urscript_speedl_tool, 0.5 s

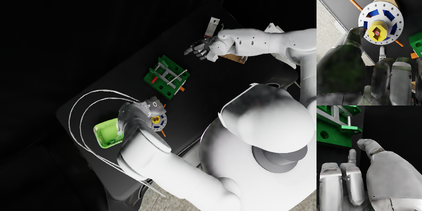R 132 1048 488, -86 39 -34, -22 -87 -44, 15, tips -40 -84 193, -38 -105 193, -22 -78 94, -2 -80 88, 17 -86 79. L -25 1036 146, -11 99 -13, 64 17 75, 51, tips -57 67 193, -56 129 193, -27 82 91, -7 83 86, 12 89 76. Camera 1208, -1 98 20, 100 1 0

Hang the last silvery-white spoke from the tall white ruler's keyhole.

speedl(in_tool([0.100, 0.006, 0.125, 0.45, 0.99, -1.14]), a=5) # right
rq_move(211) # right
set_thumb([0.000, 0.000, 0.000]) # right
set_index([0.000, 0.000, 0.000]) # right
set_middle([0.000, 0.000, 0.000]) # right
set_ring([0.000, 0.000, 0.000]) # right
set_little([0.000, 0.000, 0.000]) # right
speedl(in_tool([0.000, 0.000, 0.000, 0.00, 0.00, 0.00]), a=5) # left
rq_move(111) # left
set_thumb([0.000, 0.000, 0.000]) # left
set_index([0.000, 0.000, 0.000]) # left
set_middle([0.000, 0.000, 0.000]) # left
set_ring([0.000, 0.000, 0.000]) # left
set_little([0.000, 0.000, 0.000]) # left
